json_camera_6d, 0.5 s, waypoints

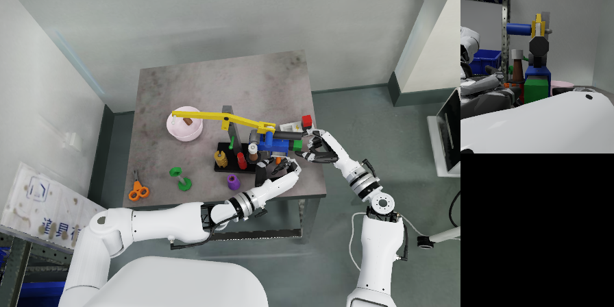R 182 -23 894, -98 -17 -8, 13 -91 38, 35, tips -39 122 190, -44 175 208, -50 121 152, -70 125 143, -91 130 136. L 137 20 939, 14 -69 71, 98 17 -3, 24, tips 22 98 202, 22 159 213, 33 118 159, 55 122 155, 77 127 151. Camera 908, -15 -45 -88
{"right": {"position": [0.182, -0.023, 0.894], "rotation": [0.139, -0.366, -0.920, 0.130, -0.914, 0.383], "gripper": 0.035, "thumb": [-0.039, 0.122, 0.190], "index": [-0.044, 0.175, 0.208], "middle": [-0.050, 0.121, 0.152], "ring": [-0.070, 0.125, 0.143], "little": [-0.091, 0.130, 0.136]}, "left": {"position": [0.137, 0.020, 0.939], "rotation": [0.101, -0.703, -0.704, 0.985, 0.172, -0.030], "gripper": 0.024, "thumb": [0.022, 0.098, 0.202], "index": [0.022, 0.159, 0.213], "middle": [0.033, 0.118, 0.159], "ring": [0.055, 0.122, 0.155], "little": [0.077, 0.127, 0.151]}}

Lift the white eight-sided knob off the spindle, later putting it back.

{"right": {"position": [0.214, -0.015, 0.894], "rotation": [0.025, -0.401, -0.916, 0.186, -0.898, 0.399], "gripper": 0.041, "thumb": [-0.039, 0.123, 0.190], "index": [-0.045, 0.174, 0.208], "middle": [-0.050, 0.121, 0.152], "ring": [-0.070, 0.125, 0.143], "little": [-0.091, 0.130, 0.136]}, "left": {"position": [0.114, 0.050, 0.908], "rotation": [0.096, -0.714, -0.694, 0.983, 0.177, -0.045], "gripper": 0.030, "thumb": [0.022, 0.099, 0.201], "index": [0.022, 0.159, 0.213], "middle": [0.033, 0.118, 0.159], "ring": [0.055, 0.122, 0.155], "little": [0.077, 0.127, 0.151]}}
